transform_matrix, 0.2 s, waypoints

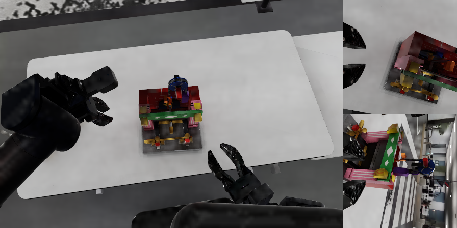R 271 -111 190, 93 29 -23, 31 -95 6, 33. L 444 207 222, 10 -26 -96, -97 -22 -4, 26. Camera 141 58 925, 35 -7 -93, -19 -98 0
right matrix: 0.204 0.314 0.927 0.271 0.126 -0.948 0.294 -0.111 0.971 0.057 -0.233 0.190; gripper: 0.033
left matrix: 0.197 -0.975 0.103 0.444 -0.940 -0.218 -0.263 0.207 0.279 -0.045 -0.959 0.222; gripper: 0.026

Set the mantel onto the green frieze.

right matrix: 0.231 0.406 0.884 0.270 0.165 -0.912 0.375 -0.123 0.959 0.059 -0.277 0.197; gripper: 0.034
left matrix: 0.275 -0.952 0.137 0.447 -0.909 -0.303 -0.286 0.242 0.314 -0.046 -0.948 0.207; gripper: 0.027
